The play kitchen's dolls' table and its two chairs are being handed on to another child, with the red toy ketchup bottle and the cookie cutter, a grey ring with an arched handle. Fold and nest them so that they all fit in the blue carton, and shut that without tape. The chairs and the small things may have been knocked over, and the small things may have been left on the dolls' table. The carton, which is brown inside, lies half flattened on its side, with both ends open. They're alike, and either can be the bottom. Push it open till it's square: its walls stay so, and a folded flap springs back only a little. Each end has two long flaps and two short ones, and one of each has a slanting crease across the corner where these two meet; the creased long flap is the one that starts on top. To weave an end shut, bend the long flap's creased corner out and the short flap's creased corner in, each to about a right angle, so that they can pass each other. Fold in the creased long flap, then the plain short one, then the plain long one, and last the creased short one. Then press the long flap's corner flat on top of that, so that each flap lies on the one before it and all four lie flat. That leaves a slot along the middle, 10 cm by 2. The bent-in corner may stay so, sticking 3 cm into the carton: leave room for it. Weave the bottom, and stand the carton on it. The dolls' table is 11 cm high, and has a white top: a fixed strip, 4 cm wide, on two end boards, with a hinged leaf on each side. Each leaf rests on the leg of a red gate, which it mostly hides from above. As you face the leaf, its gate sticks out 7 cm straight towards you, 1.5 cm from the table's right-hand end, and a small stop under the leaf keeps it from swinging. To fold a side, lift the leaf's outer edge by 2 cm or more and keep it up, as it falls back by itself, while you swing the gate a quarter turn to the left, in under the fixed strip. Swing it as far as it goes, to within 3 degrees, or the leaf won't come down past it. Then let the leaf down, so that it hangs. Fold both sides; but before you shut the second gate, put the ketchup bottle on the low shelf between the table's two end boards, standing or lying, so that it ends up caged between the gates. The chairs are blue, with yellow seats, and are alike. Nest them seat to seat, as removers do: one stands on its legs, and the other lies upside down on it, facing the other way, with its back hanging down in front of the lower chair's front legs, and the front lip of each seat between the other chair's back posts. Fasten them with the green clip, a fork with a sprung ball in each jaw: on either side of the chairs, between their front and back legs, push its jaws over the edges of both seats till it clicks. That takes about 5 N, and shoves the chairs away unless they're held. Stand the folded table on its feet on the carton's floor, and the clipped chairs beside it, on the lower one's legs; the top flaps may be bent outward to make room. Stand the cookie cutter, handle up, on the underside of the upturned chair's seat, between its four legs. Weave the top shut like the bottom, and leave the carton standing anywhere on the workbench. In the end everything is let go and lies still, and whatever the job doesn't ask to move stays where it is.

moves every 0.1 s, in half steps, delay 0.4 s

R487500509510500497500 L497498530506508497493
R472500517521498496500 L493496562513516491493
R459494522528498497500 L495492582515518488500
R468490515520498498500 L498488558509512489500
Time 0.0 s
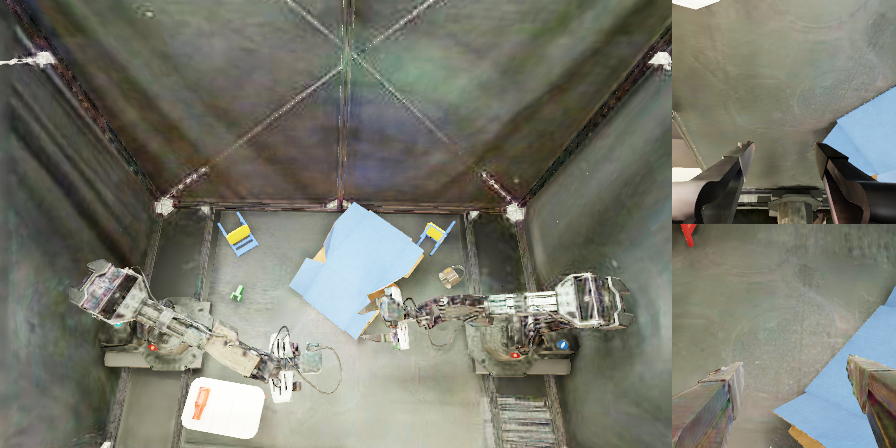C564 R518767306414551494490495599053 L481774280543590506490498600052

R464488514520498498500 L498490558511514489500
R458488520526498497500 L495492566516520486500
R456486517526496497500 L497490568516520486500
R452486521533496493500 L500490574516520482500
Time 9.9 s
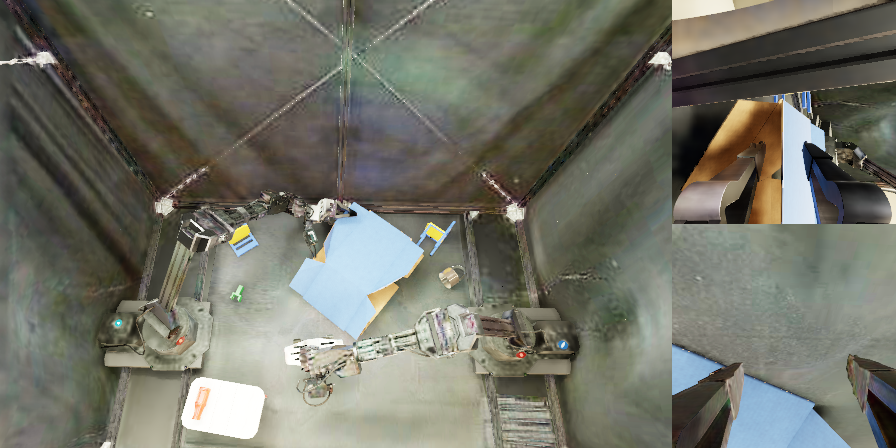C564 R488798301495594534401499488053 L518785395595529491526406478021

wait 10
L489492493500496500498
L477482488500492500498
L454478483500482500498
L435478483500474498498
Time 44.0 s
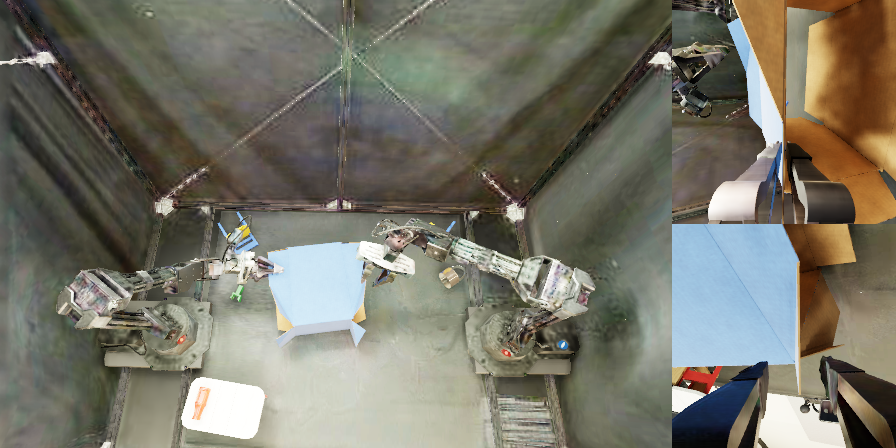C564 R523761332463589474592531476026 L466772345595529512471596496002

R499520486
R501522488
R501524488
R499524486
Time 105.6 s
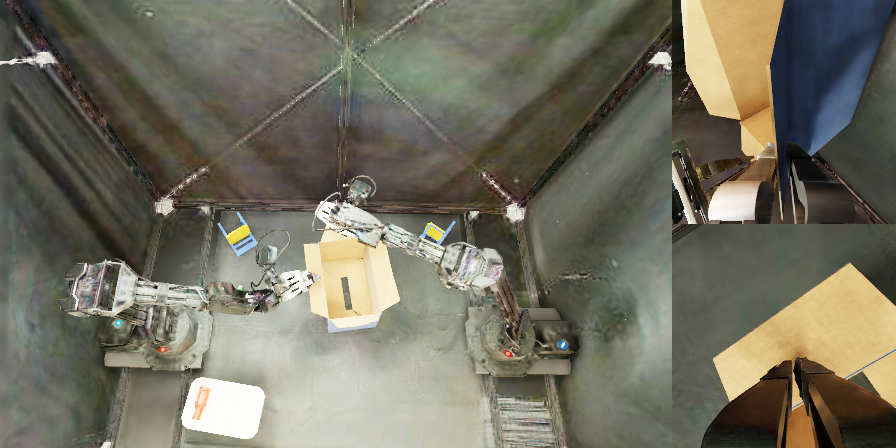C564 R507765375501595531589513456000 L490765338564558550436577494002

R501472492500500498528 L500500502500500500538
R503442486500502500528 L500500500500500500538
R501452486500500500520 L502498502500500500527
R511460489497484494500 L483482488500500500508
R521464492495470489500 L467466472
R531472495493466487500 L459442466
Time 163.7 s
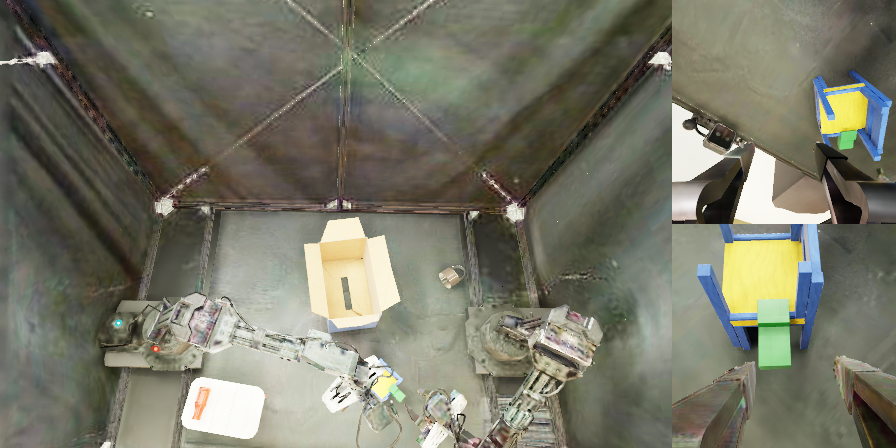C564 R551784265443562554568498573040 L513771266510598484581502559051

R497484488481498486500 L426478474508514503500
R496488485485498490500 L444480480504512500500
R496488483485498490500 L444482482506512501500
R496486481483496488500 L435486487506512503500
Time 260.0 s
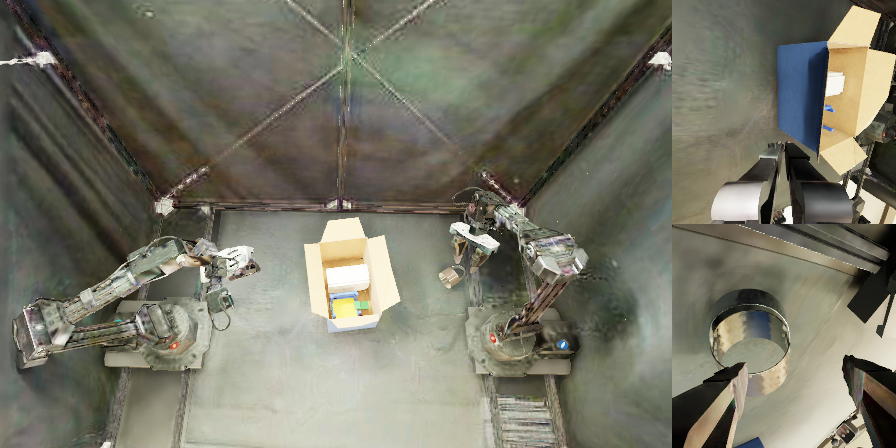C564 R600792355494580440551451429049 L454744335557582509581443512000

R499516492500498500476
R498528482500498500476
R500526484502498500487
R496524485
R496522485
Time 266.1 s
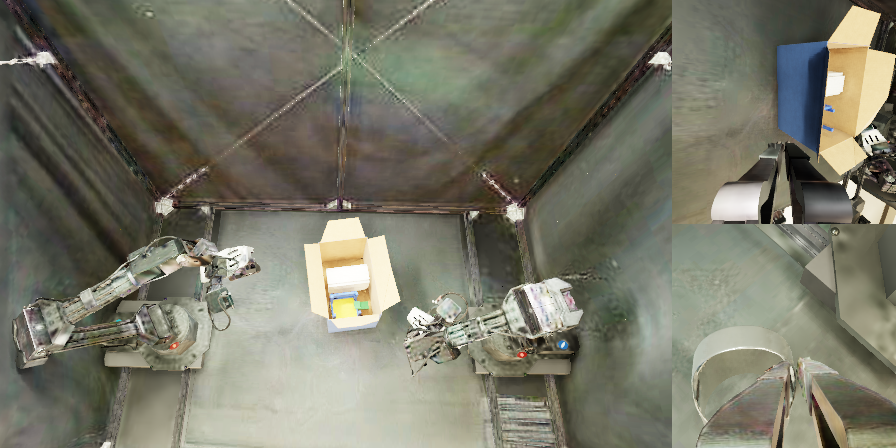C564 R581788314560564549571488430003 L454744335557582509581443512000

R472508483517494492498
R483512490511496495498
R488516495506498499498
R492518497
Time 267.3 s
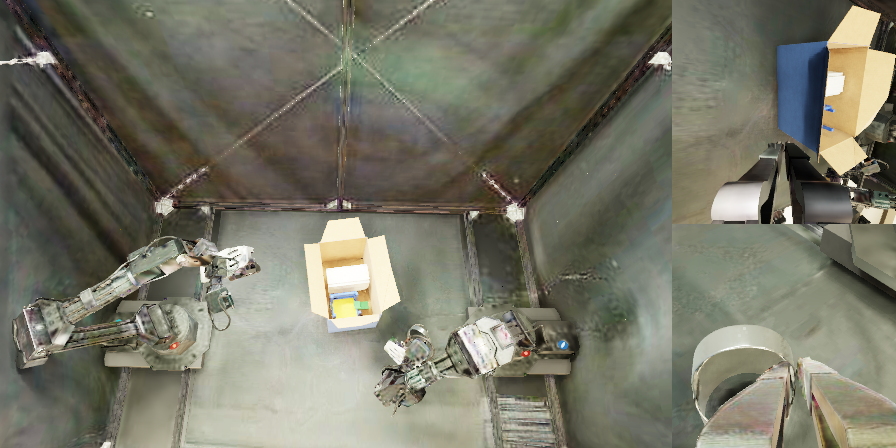C564 R569797305563538568575492434003 L454744335557582509581443512000

hold
hold
hold
hold
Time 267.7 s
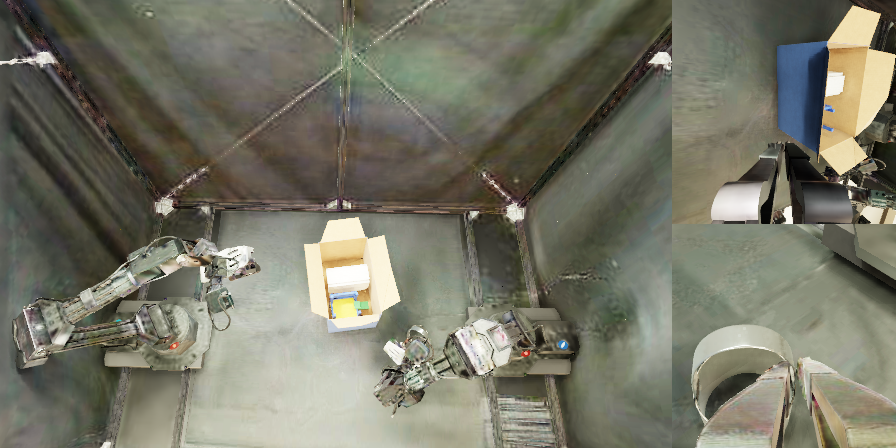C564 R569799305563538568575493435003 L454744335557582509581443512000

hold
R500500500500500500538
R498502500500500500538
R486494482500500500527
R471484467500500500508
R470478465496494496500
R473476467493488491500
R484478482485476488500
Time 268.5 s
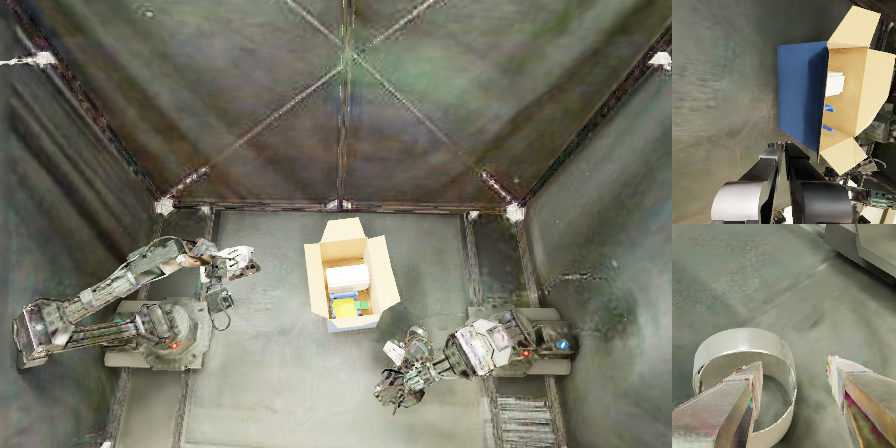C564 R568798304562538568575494435036 L454744335557582509581443512000

R491480493481468486500
R494480499477464488500
R498478504475464487500
R499480506473466489500
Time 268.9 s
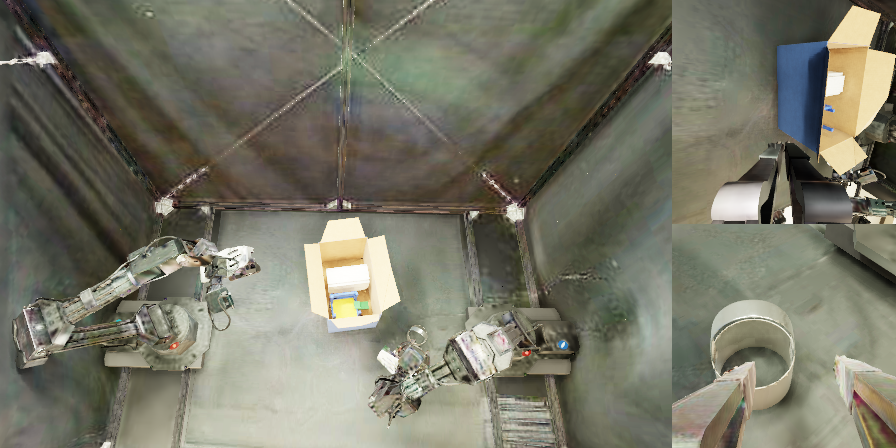C564 R563795299560538570578490439040 L454744335557582509581443512000

R501482508471466491500
R501484508469468493500
R501484508467468492500
R501488508466468494500
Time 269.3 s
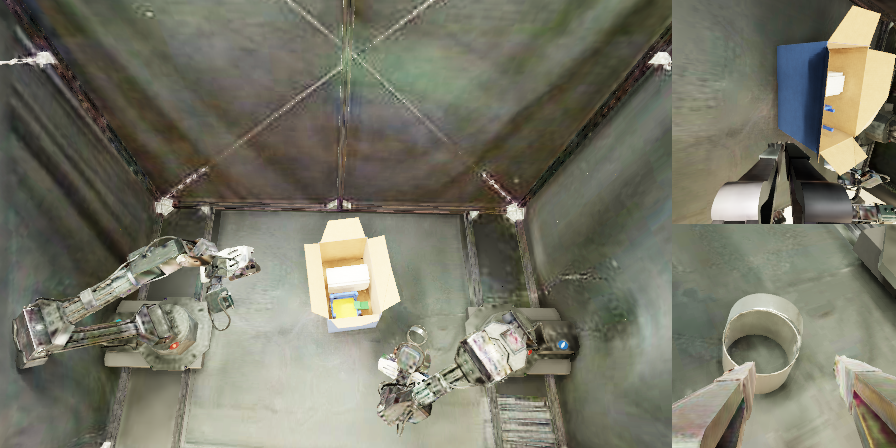C564 R562792298547544576588476459040 L454744335557582509581443512000

R503490508466470496500
R503492508466470498500
R505492511464472500500
R507494511464474500500
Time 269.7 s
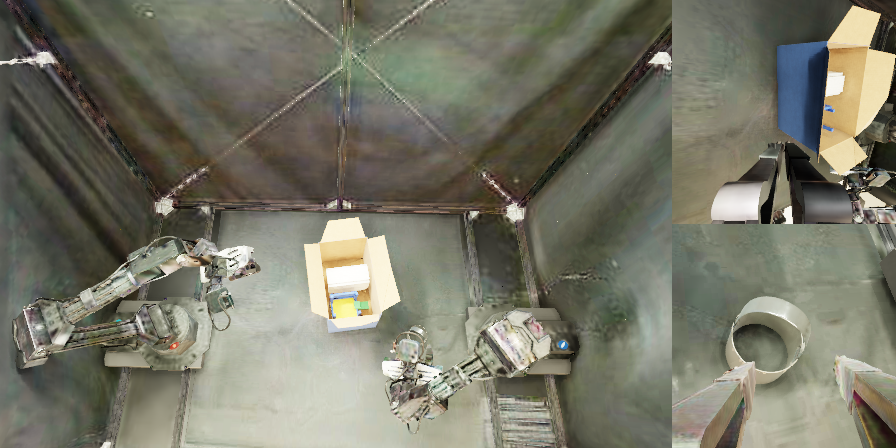C564 R561789299535557574592465484040 L454744335557582509581443512000

R505496513464474502500
R507496513464474502500
R507498511463474504500
R507498511465474506500
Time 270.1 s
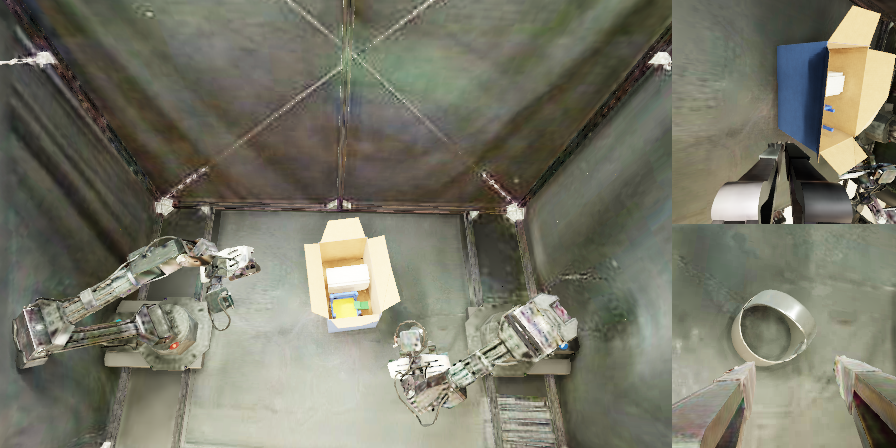C564 R561787299521572566593463510040 L454744335557582509581443512000

R507498511465474506500
R509498513467472509500
R509498513469472511500
R506498515472468513500
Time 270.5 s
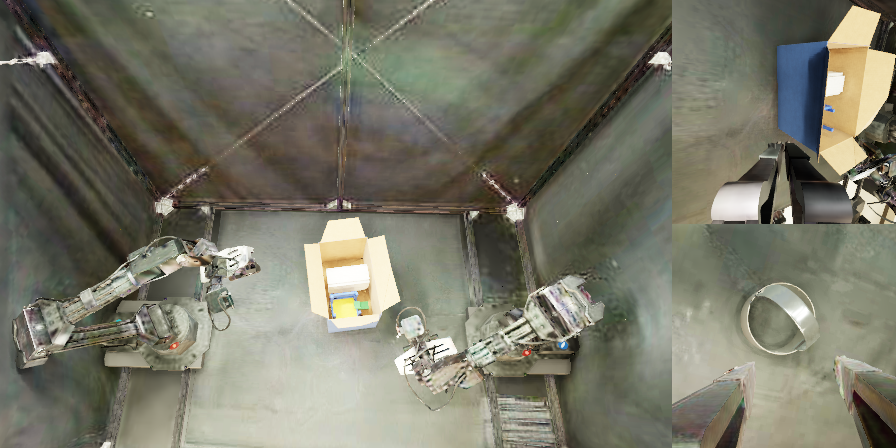C564 R562786301509586551589470534040 L454744335557582509581443512000

R506498517474468513500
R506500515479470512500
R506500515485474510500
R506502515489476509500
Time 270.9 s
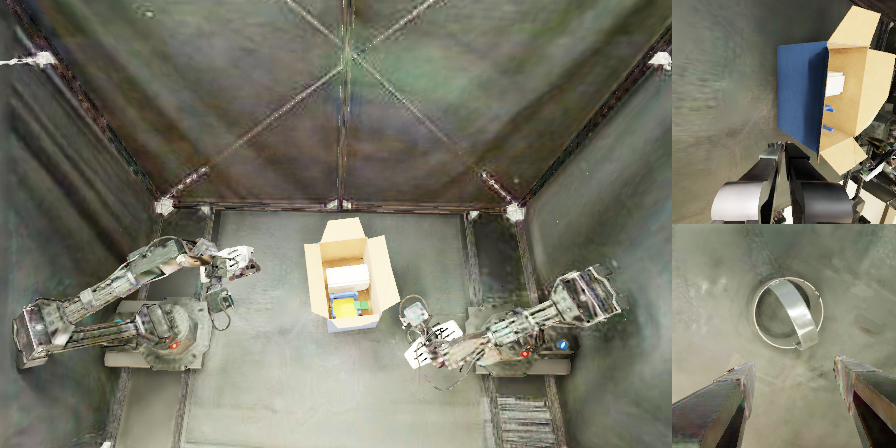C564 R563784302496594534582484555040 L454744335557582509581443512000

R505504511491486505500
R501506506496496502500
R500508500
R500510500
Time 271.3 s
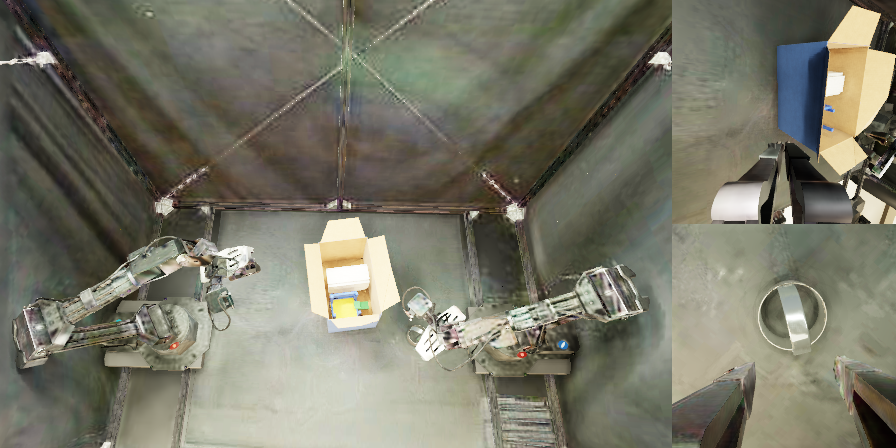C564 R564782305483596521570497571040 L454744335557582509581443512000

R502510502
R500508502
R500506500
R500506502
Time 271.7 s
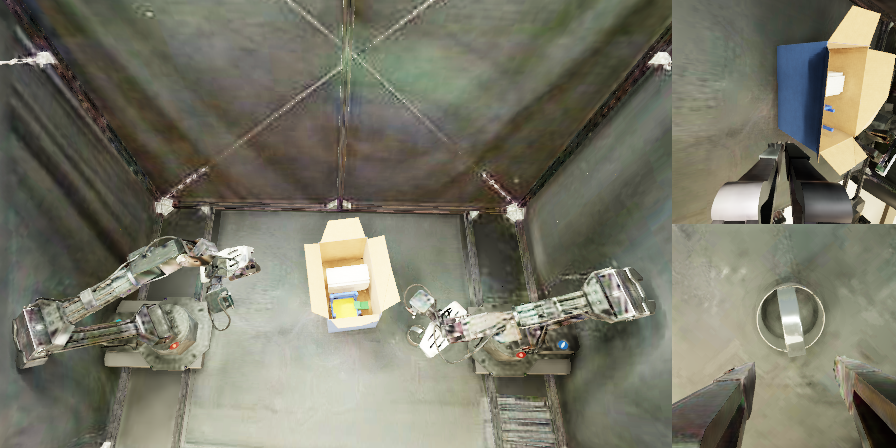C564 R564782306480596518567500574040 L454744335557582509581443512000

R502504502
hold
hold
hold
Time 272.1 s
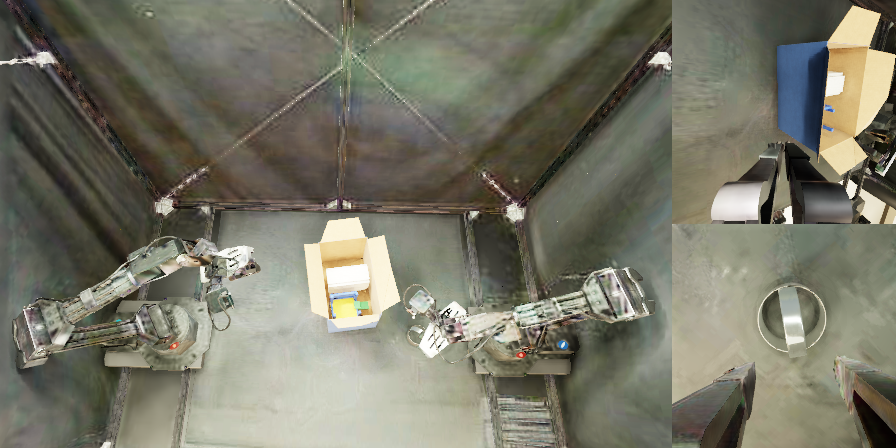C564 R564783306480596517567501574040 L454744335557582509581443512000

hold
R498518502500488500500
R495532506500482500500
R495530506498486500500
R495526506500492502500
R496524504
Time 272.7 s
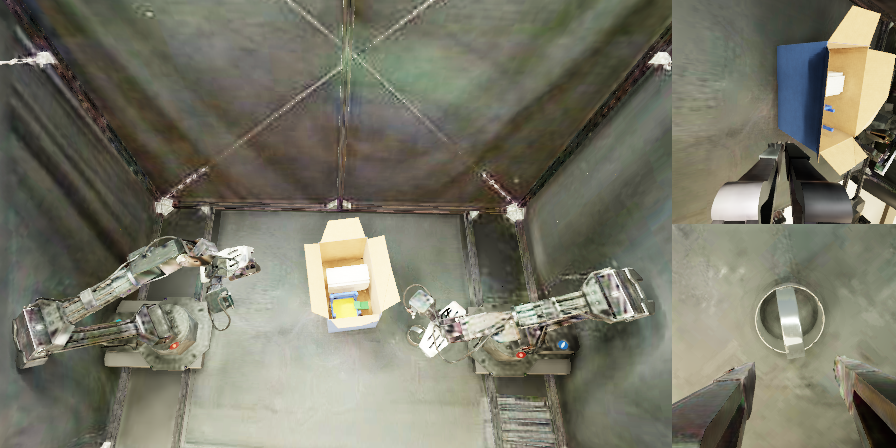C564 R564783306480596517566500575040 L454744335557582509581443512000

R496522504500496500500
R498514504
R496512504
R496514502
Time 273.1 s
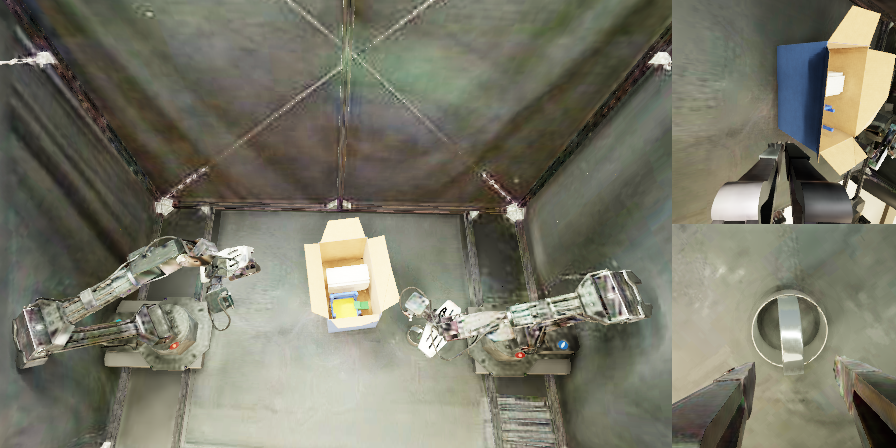C564 R563789307479597516560500580040 L454744335557582509581443512000

R496516504
R498514504
R498512504
R500508502
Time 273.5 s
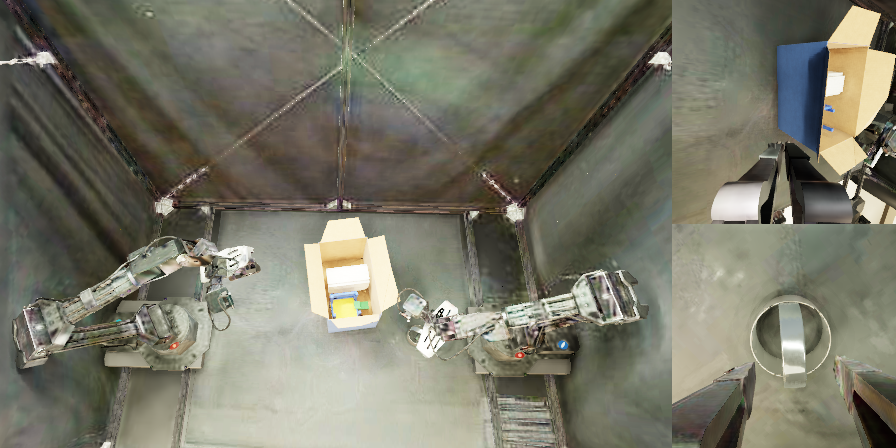C564 R563792307479597515559500581040 L454744335557582509581443512000

hold
hold
hold
hold
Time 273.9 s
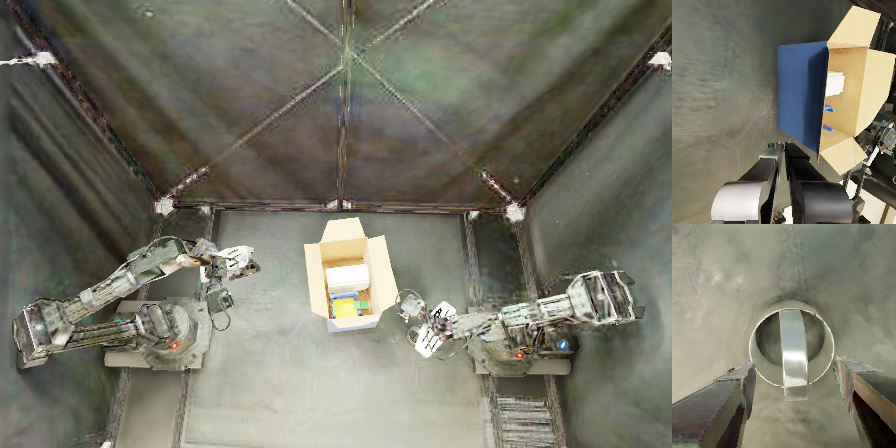C564 R562794308479597515558500581040 L454744335557582509581443512000

R500500502500502502460
R500498502500502502460
R500498502500500500475
R498498500500500502489
R500498500500500500489
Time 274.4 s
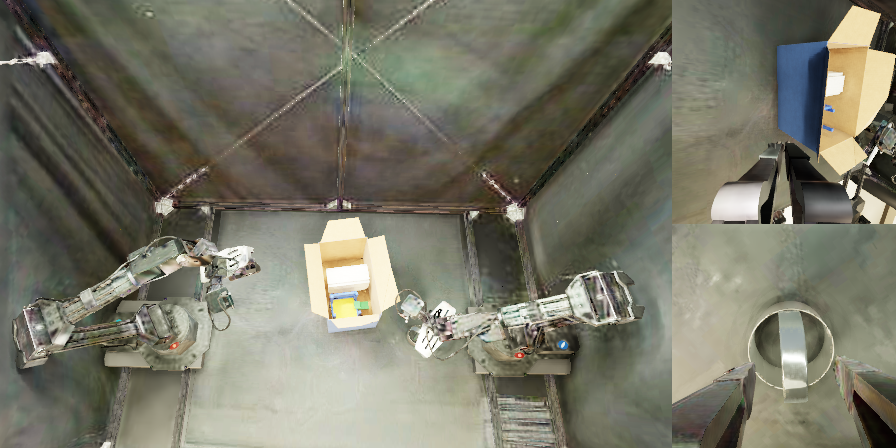C564 R562794308479597515558500581033 L454744335557582509581443512000

R500498500500500500489
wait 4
R498470500
R498442500
R494408497500506502490
R494388497500512502490
R496378498500514502490
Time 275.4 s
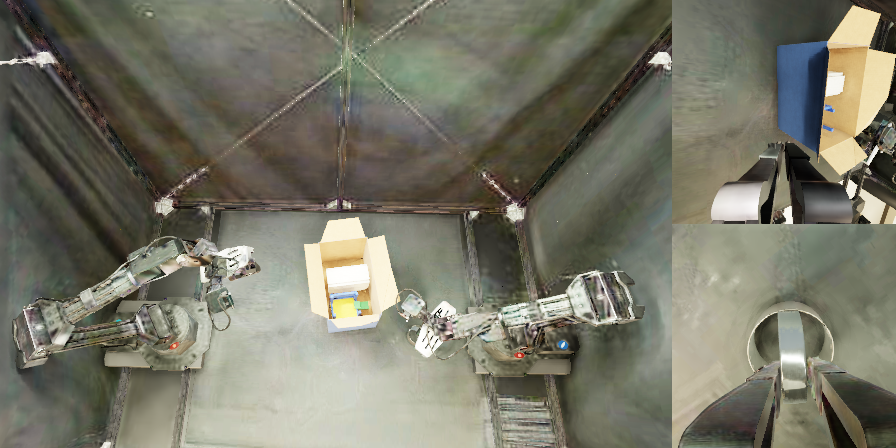C564 R563794308479597515559500581012 L454744335557582509581443512000

R496376498500514502490
R492374495500514502490
R492376497500514500490
R482376498500516500490
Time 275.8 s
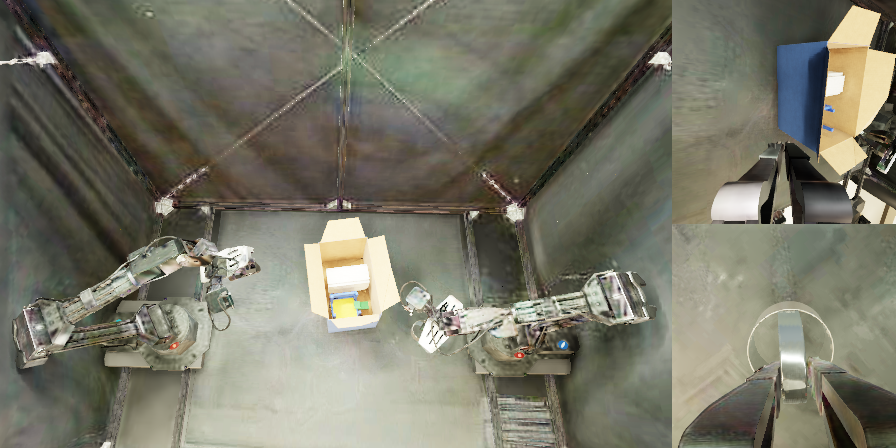C564 R563779309480597517563499578012 L454744335557582509581443512000

R474378501500520502490
R451392507500524502490
R430404515500528500490
R421432522500530500490
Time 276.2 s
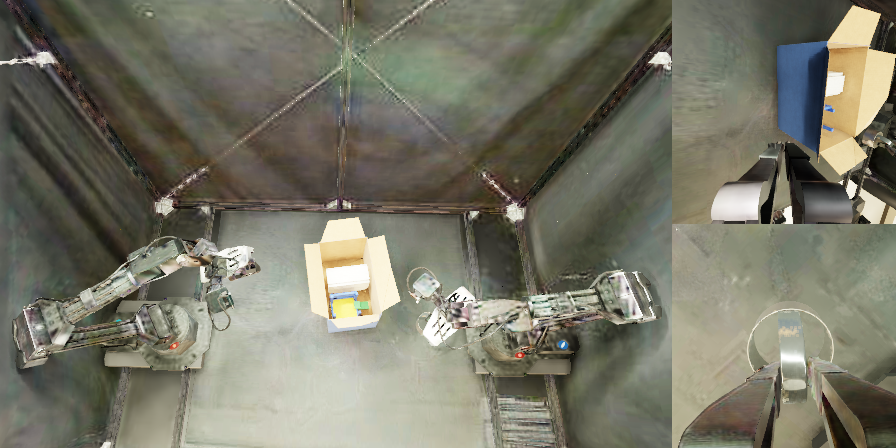C564 R562757309482597518570500571012 L454744335557582509581443512000

R419454524502528500490
R425468520502524500490
R423478520502522502490
R421486522502524502490
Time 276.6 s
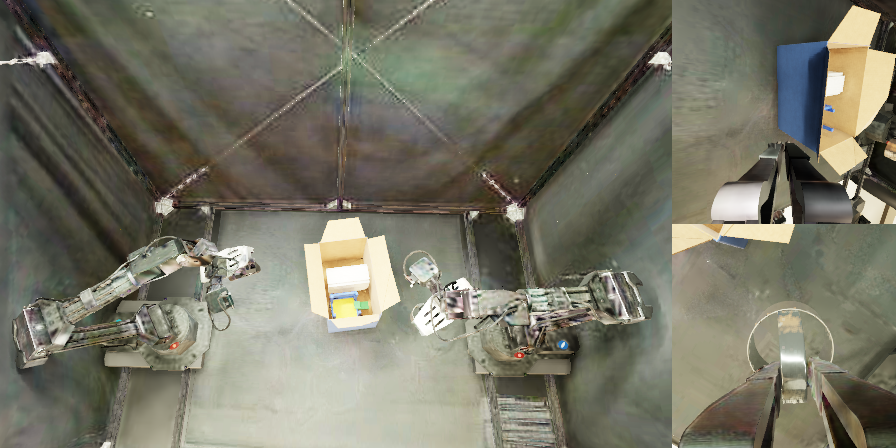C564 R554740310484597520580500560012 L454744335557582509581443512000

R425490522502522502490
R425494524502522500490
R419494524502522502490
R425496522502522502490
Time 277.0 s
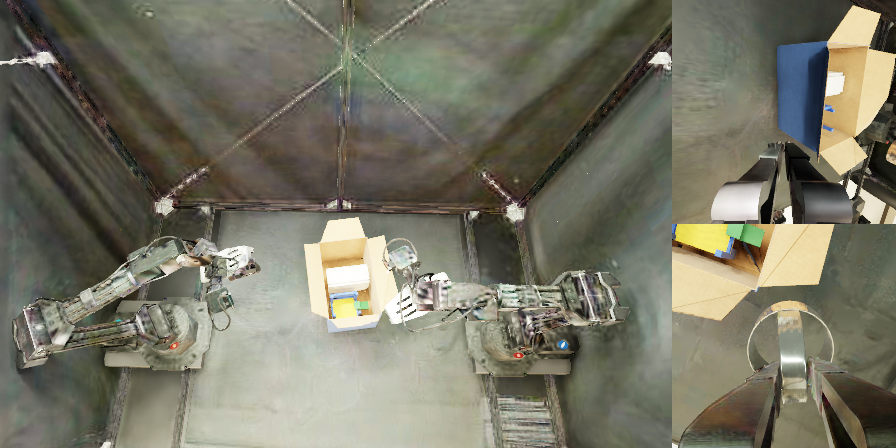C564 R541735313488597522588500548012 L454744335557582509581443512000

R425496522502522502490
R421496524502522502490
R429496523502520502490
R439516522502520504490
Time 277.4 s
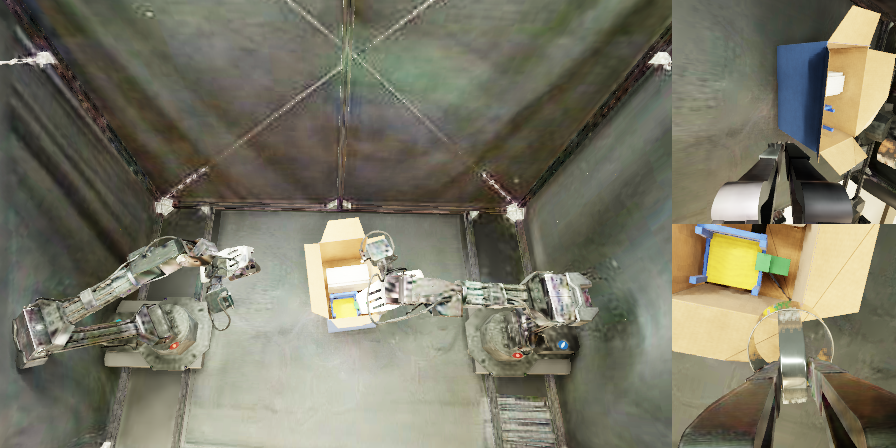C564 R528735317492597524593499536012 L454744335557582509581443512000

R448532517502518504490
R463524512502512504490
R479526508502508504490
R491530507502506504490
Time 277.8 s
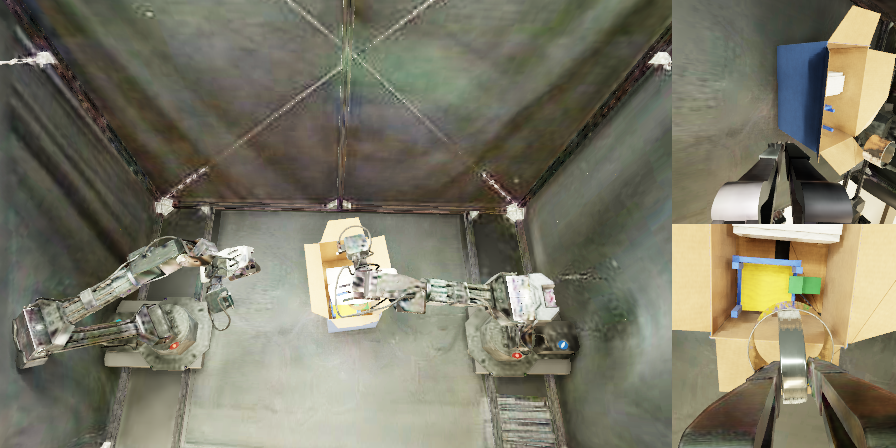C564 R515737320496597525597498524012 L454744335557582509581443512000

R495534506
R500520504
R502514504
R504516502
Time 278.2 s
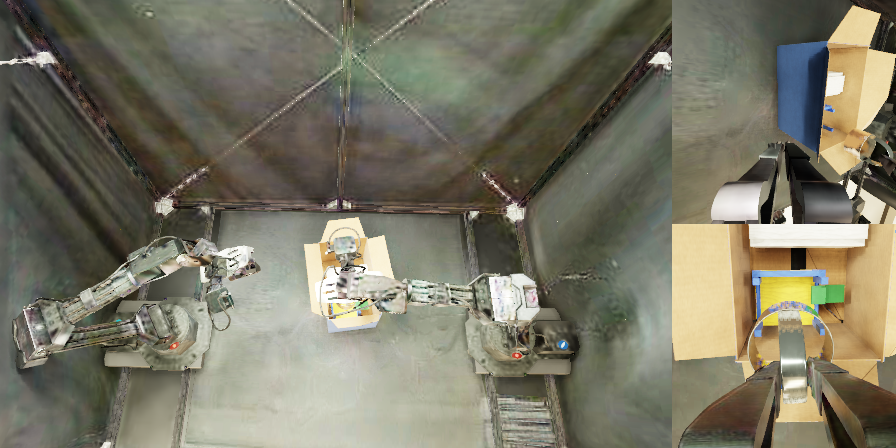C564 R509744322497597525599499517012 L454744335557582509581443512000

R504514502
R504508502
R502504502
R502502502
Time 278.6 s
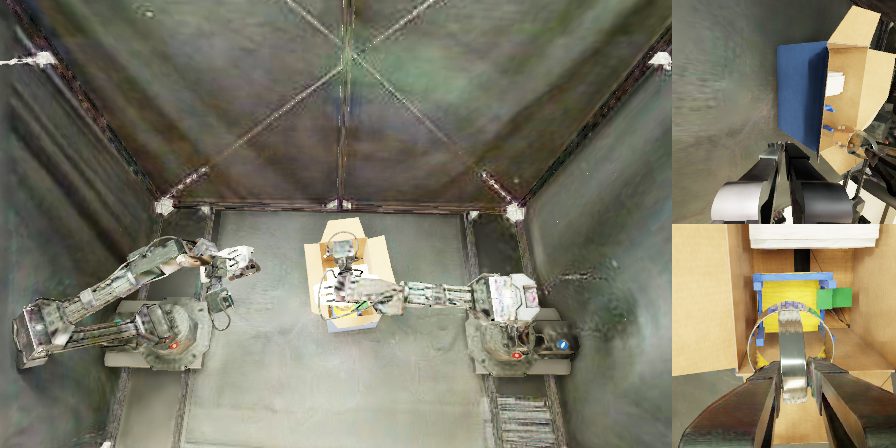C564 R508750322497597525599499516012 L454744335557582509581443512000

R504502500
R504498502502504504490
R504492502502504504490
R504488500
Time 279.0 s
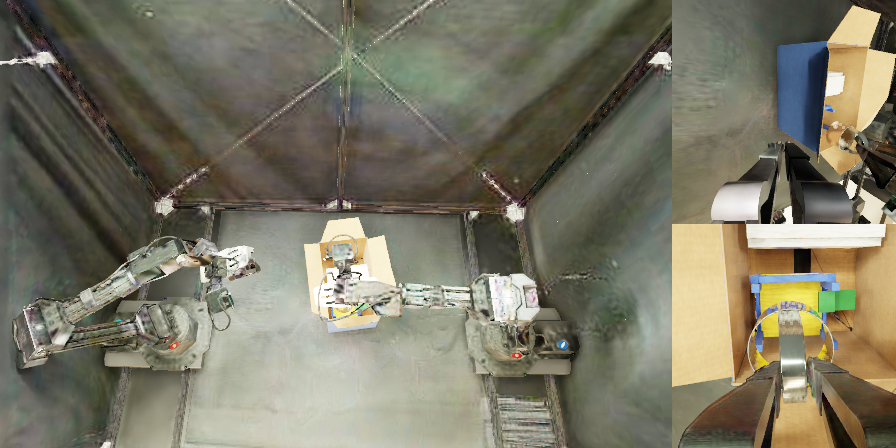C564 R508754322497597525599498516012 L454744335557582509581443512000

R504486500
R504486502
R502484502
R502484502
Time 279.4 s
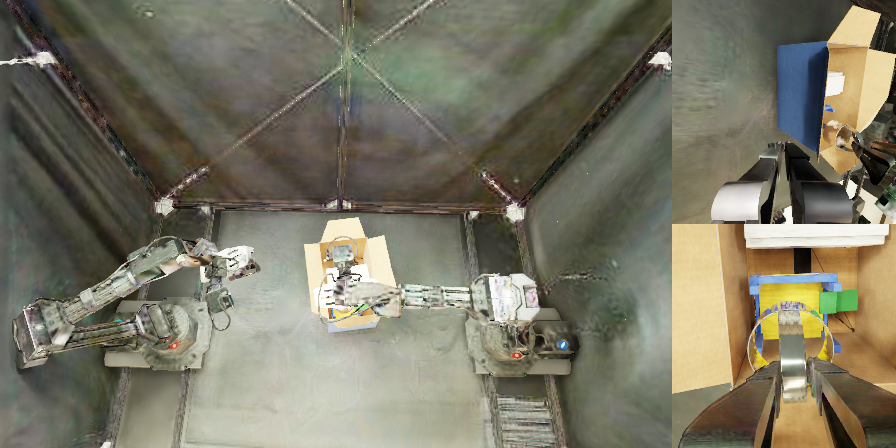C564 R508756322498597525599498515012 L454744335557582509581443512000

R502484500
R502488500
R502492500
R500496500
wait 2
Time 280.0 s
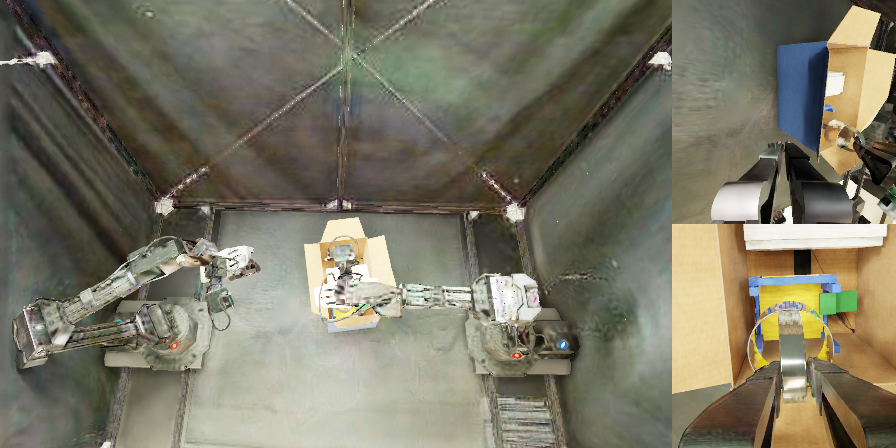C564 R508755322497597526599499515012 L454744335557582509581443512000

hold
R504516504496500504490
R505534511493500505490
R505552511493502505490
R505558511496502504490
R502560502
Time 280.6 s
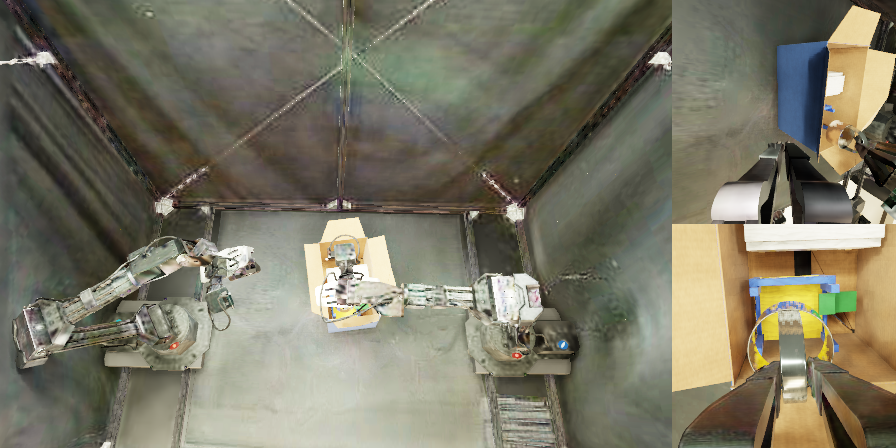C564 R509755322496597526599500515012 L454744335557582509581443512000

R500558498
R500546498
R498542498
R500540498
